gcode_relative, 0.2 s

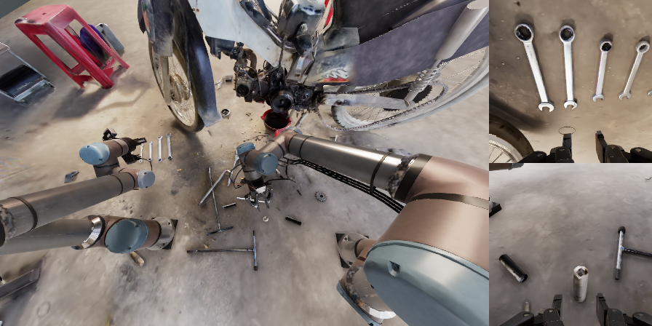R 156 -45 85, -65 -29 -70, -40 92 0, 40. L 465 661 155, 66 24 -71, -34 94 0, 29. Camera 72 -2 782, 41 8 -91, 8 -100 -6

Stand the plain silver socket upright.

T1 G91 G1 X2.9 Y0.7 Z1.4 A0.0 B0.0 C0.6 S39.8
T2 G91 G1 X0.0 Y0.0 Z0.0 A0.0 B0.0 C0.0 S29.5
